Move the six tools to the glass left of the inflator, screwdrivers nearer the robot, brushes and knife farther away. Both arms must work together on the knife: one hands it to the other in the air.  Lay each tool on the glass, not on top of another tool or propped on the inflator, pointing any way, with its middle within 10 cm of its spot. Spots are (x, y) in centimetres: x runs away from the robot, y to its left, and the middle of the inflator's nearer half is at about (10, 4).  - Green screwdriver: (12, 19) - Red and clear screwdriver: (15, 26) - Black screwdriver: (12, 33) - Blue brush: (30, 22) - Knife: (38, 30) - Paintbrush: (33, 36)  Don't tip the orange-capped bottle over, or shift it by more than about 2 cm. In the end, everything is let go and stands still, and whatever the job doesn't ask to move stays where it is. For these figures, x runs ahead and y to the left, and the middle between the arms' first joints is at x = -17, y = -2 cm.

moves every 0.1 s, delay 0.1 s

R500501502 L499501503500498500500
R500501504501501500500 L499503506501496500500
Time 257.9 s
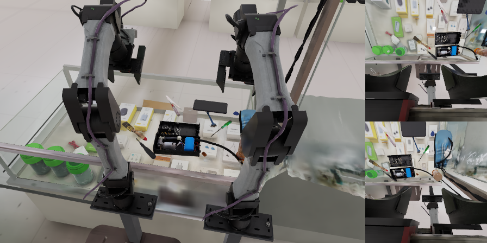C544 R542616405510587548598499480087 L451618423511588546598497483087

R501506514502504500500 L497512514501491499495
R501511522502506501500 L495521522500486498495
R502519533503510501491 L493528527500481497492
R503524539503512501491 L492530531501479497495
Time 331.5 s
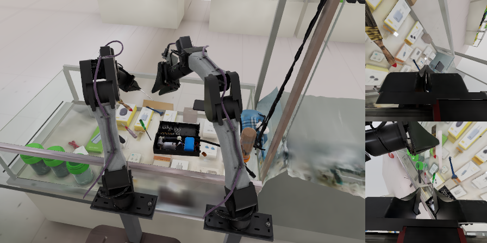C544 R473652452424561521563564544035 L448670483531572562558434548001

R505464498509498504500 L479523528487473507500
R505465498508498504500 L478523527488472508500
R505465498508499504500 L479522524489473508500
R505465498509499504500 L479522523490474509500
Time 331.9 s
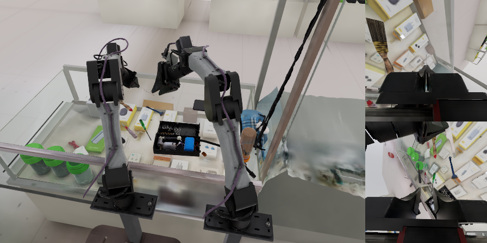C544 R473651451423561521563564544035 L444676493512579560549443566001

R504467499508499503500 L483525514491479507500
R503476500506499503500 L487528507491484506500
R501490502503499501500 L491530498492489503500
R500500503 L493528496493493502500
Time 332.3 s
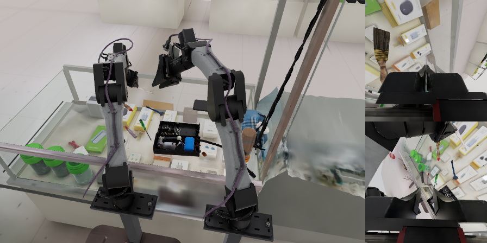C544 R475642450421557525561563549035 L442683498498583555541450576001

R499502503 L495524495494495501500
R499504502 L496521495495496501500
R499506502 L496519495495497501500
R500507501 L497517496496497501500
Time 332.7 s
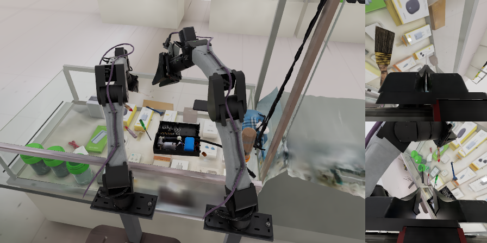C544 R475641451421556525560562551035 L441688497498586552540454579001

R499507501 L497513496496498502500
R500509501 L497510497497498502500
R500509501 L496508497497498502500
R500509501 L497508497497498502500
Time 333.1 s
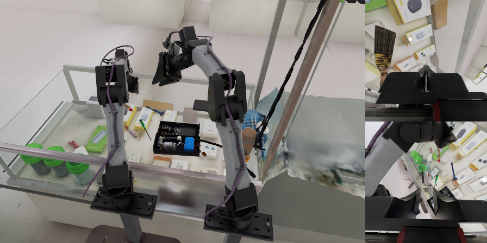C544 R475640451421556525560562551035 L441689497498586551539454580001

R500508501 L497505497497498502538
R500506501 L497503496498498502538
R500504501 L497502496498498501527
L498503496
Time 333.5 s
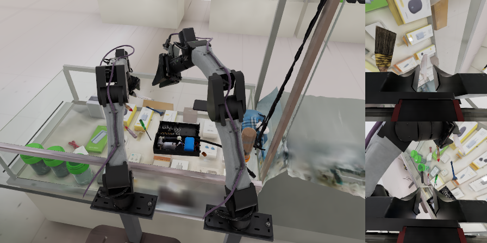C544 R475643451421557524561562550035 L441689497497586550539455580038

L498501496
L498498497499499501500
L497485499502499502500
L497472501504499502500
L497457502507499502500
L497444503510499503500
L497434505512499503500
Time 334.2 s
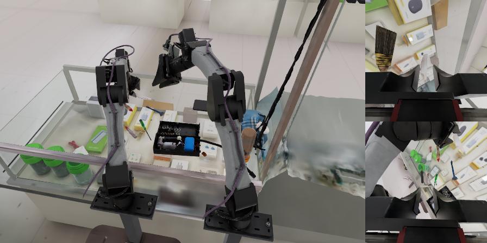C544 R475643451421557524561562550035 L441688497497586550539455580038

L497429505513499503500
L497435503512499503500
L497444502510499503500
L497452501509499502500
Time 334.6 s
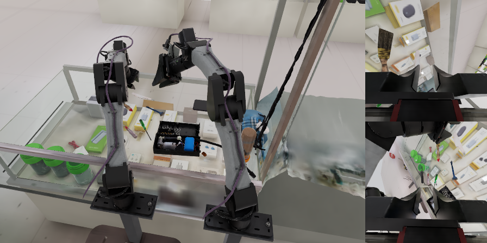C544 R475642451421557524560562550035 L441676499496582557540449576038

L498456500508499502500
L498457500508499502500
L498457500508499502500
L498458500508499502500
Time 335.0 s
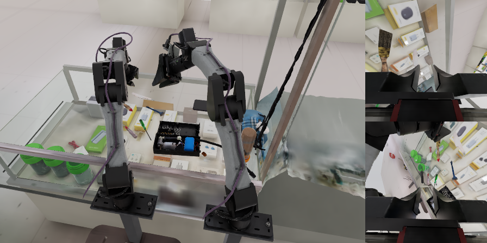C544 R475642451421557524560562550035 L441673499495581559540448575038

L498458500508499502500
L498457500508499502500
L498459500508499502500
L498460500508499502500
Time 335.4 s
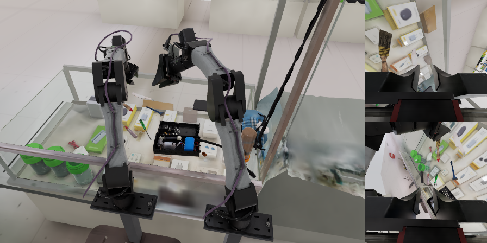C544 R475642451421557524560562550035 L441671499495580560540447575038

L498462500508499502500
L498464500507499502500
L498466500507499502500
L498468500507499502500
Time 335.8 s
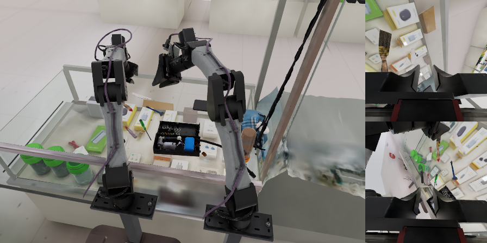C544 R475642451421557524560562550035 L441669499495579561540446574038

L498470500506499502500
L499479500504499501500
L499494500
L500505501
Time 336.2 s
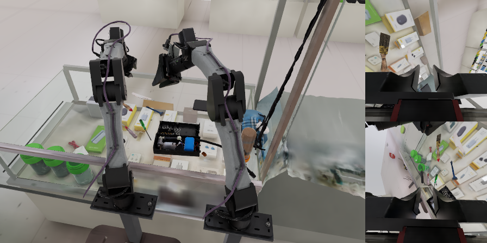C544 R475642451421557524560562550035 L440660499493575566540442571038

L500508501
L500508501
L500508501
L500507501
L500507501
L500507501
L500507501
L500507501
L500506500
L500505500
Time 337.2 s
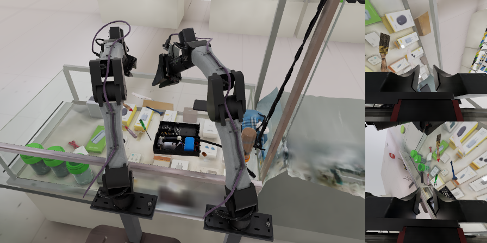C544 R475642451421557525560562550035 L440661499493576565540442571038

L500502500
hold
hold
hold
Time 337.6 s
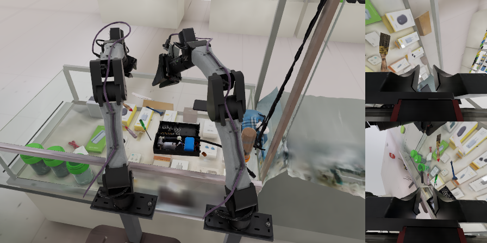C544 R475642451421557525560562550035 L440661499493576565540442571038

hold
hold
hold
hold
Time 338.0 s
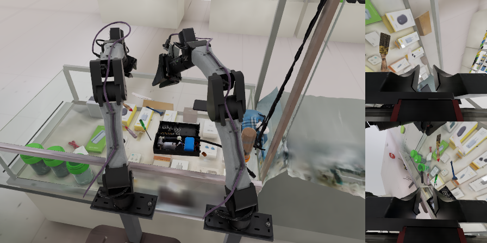C544 R475642451421557525561562550035 L440661499493576565540442571038

done
